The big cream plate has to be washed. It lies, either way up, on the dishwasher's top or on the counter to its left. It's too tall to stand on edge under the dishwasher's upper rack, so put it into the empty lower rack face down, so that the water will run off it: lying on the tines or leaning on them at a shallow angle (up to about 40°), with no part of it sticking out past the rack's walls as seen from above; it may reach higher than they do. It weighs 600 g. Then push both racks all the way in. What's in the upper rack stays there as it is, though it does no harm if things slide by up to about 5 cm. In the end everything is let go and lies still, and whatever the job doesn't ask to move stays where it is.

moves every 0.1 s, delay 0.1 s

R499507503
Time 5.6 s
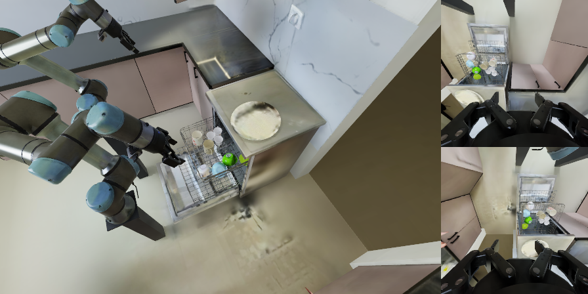C557 R465660345544588520459500591087 L389657511545587520458501591087

R498515507
R494535516500499499490
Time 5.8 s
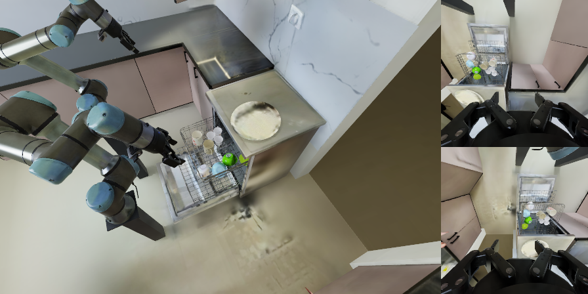C557 R464664346544588520459500591087 L389657511545587520458501591087

R491549523501498499490
R488566531501497499481
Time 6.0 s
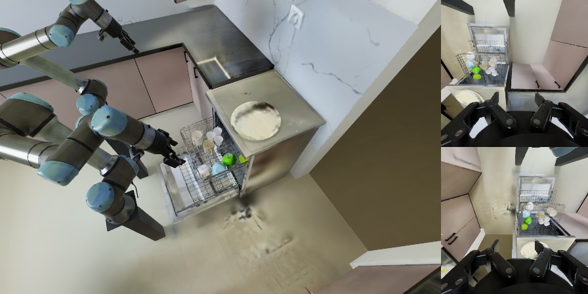C557 R463671349544587520458500591077 L389657511545587520458501591087

R488571534501497499490
R486576536500497499481
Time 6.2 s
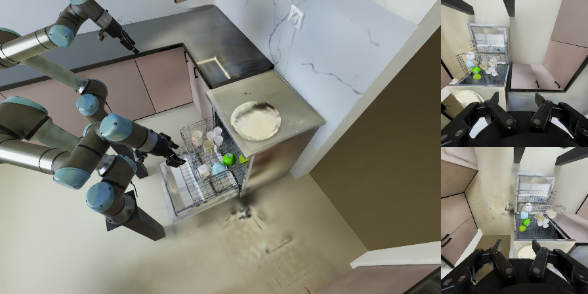C557 R461684356544587522456500590067 L389657511545587520458501591087

R486575535501497499490
R487576535501497499481
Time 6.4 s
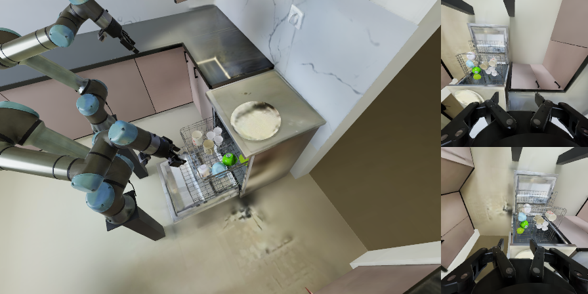C557 R458701364545586523454500589057 L389657511545587520458501591087

R487576535501497499490
R487573534500497499482
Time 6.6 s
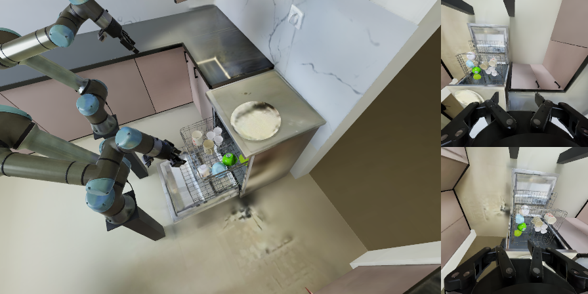C557 R457712369545586524453500588048 L389657511545587520458501591087

R488569533500497499491
R489564530501498499485
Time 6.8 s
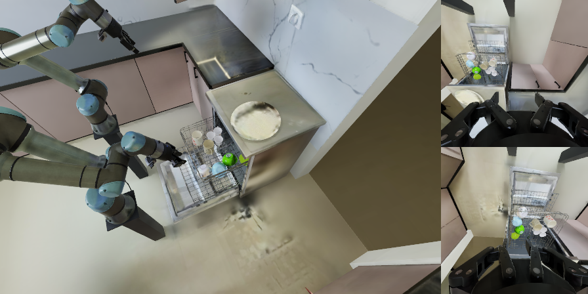C557 R454724375545586525451500587039 L389657511545587520458501591087

R489560528501498499493
R490555525501498499487
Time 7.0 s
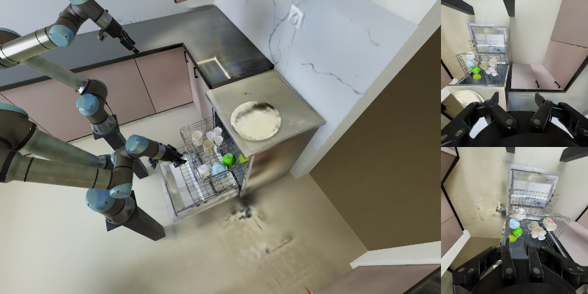C557 R452738381546585527450500586032 L389657511545587520458501591087

R491553524500498499493
R491552523500498500487
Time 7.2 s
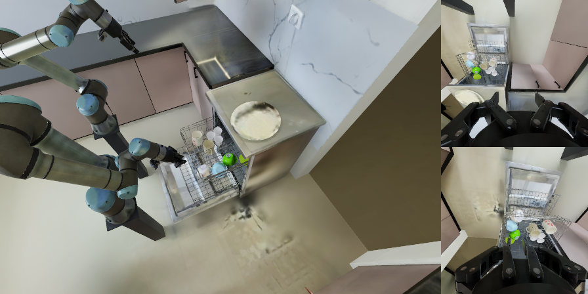C557 R451745384546585527449500586025 L389657511545587520458501591087

R490552524500498500493
R490554525501498500486
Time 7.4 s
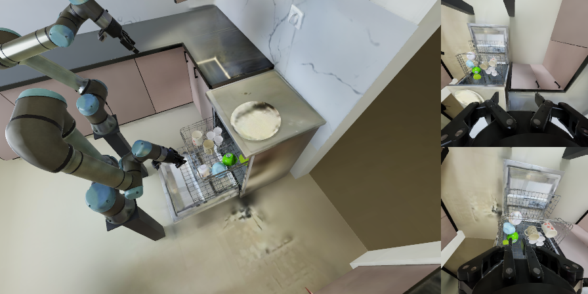C557 R449755389545585528448500585019 L389657511545587520458501591087

R489556526501498499492
R490562528501498499485
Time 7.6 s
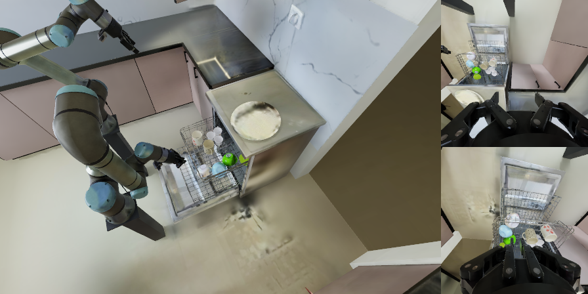C557 R448765393546584529447500585011 L389657511545587520458501591087

R490565529500498499492
R494569529500498500489
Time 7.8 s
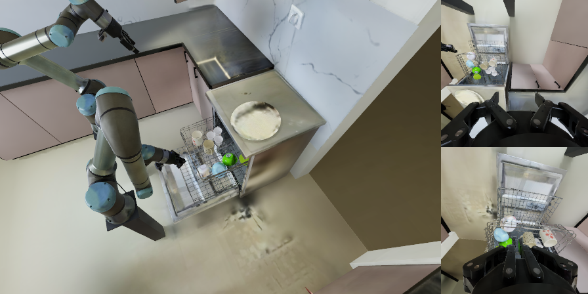C557 R446776399546584530446500584003 L389657511545587520458501591087

R498569528
R505564524
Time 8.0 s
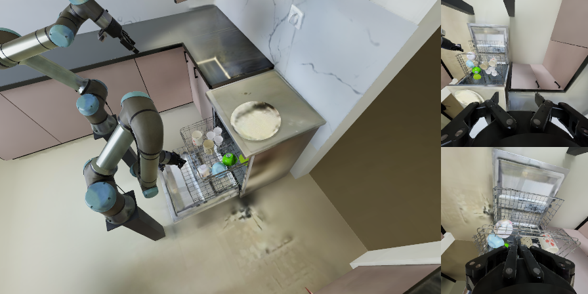C557 R446792405545584530444500583000 L389657511545587520458501591087

R508559521
R511540515
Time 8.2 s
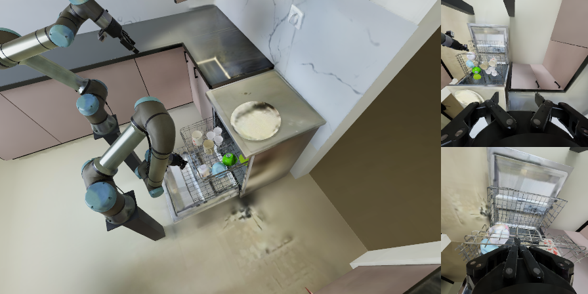C557 R447800408545584530445500583000 L389657511545587520458501591087

R512526513
R513510509501500499500
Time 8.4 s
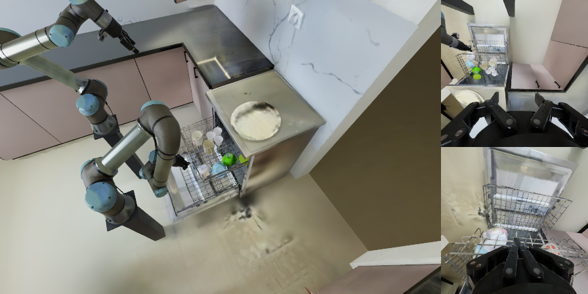C557 R449805410545584530444500583000 L389657511545587520458501591087

R514505508
R517501507
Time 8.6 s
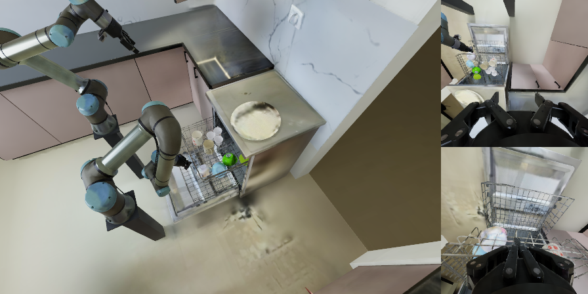C557 R452807412546583531445500583000 L389657511545587520458501591087

R521500509501500498500
R531499514502500497500
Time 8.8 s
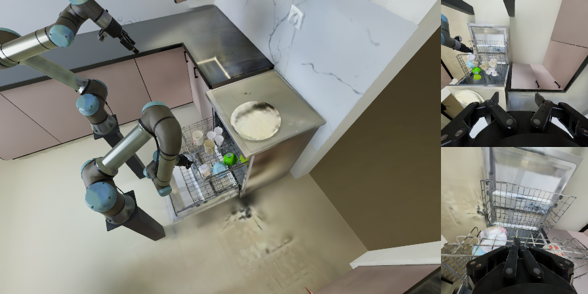C557 R456807414547583531445500583000 L389657511545587520458501591087

R538499518502500496500
R551500523503500495500
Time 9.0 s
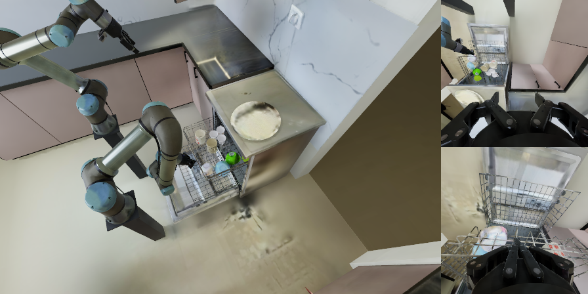C557 R461807416548582532445500583000 L389657511545587520458501591087

R559499527504500494500
R569498531505500493500
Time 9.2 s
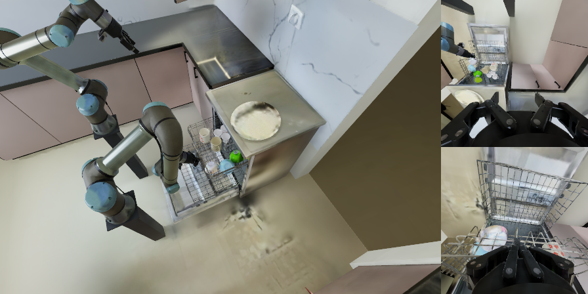C557 R472807421551579534445500583000 L389657511545587520458501591087

R572499533505500493500
R576499534505500493500
